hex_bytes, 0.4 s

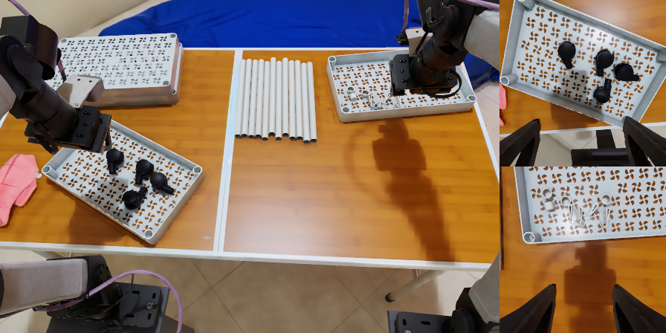R 289 551 484, 2 95 33, 100 -3 0, 48. L -318 512 352, -2 98 21, 99 6 -16, 70. Camera 704, -4 87 50, 100 5 0

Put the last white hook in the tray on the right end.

5F17DA3D57D19D389D3F980080080080080080037C
